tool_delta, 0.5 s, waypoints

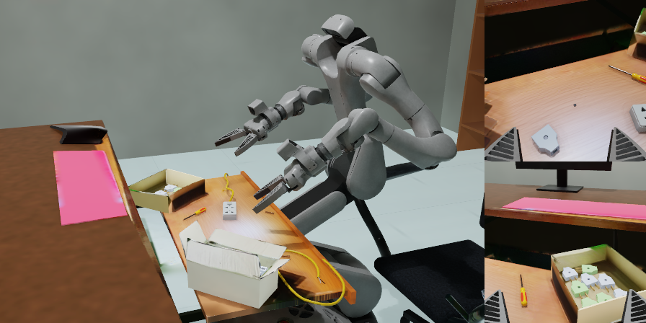R -55 643 1905, -76 37 -53, -58 0 82, 119. L 48 692 1537, -76 65 3, 4 1 100, 91. Camera 818, 0 34 94, 100 0 0

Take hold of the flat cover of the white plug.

R494414536519498491500 L502490517491475524492
